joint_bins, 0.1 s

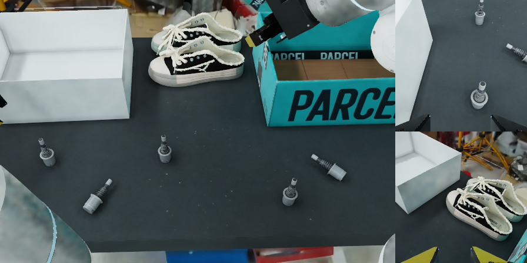R joints -77 77 1 118 -97 32 86, 754 -81 295, 48 46 -75, 71 -71 1, 25. L joints 72 99 -2 88 72 0 6, 689 465 147, 9 -58 -81, -99 -12 -2, 51. Camera 57 43 813, 66 -1 -75, -1 -100 1

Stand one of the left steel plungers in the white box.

139 125 119 128 127 138 116 73 125 126 131 124 129 123 141 151
